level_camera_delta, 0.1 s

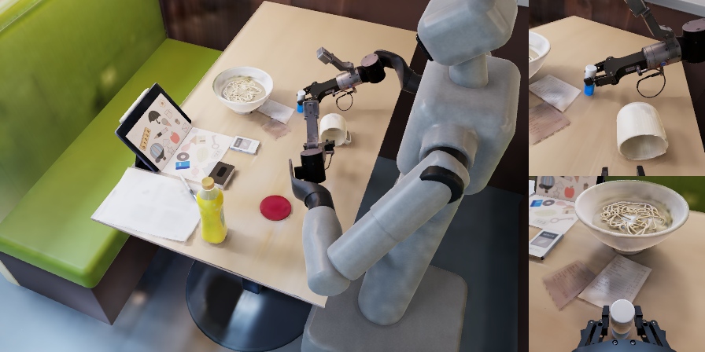R 129 1033 1265, -88 48 1, 1 0 100, 31. L 171 1021 1034, 19 49 85, 97 -22 -9, 37. Camera 1090, 0 75 66, 100 0 0

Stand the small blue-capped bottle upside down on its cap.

R501499500500500501523 L504511521500501500499
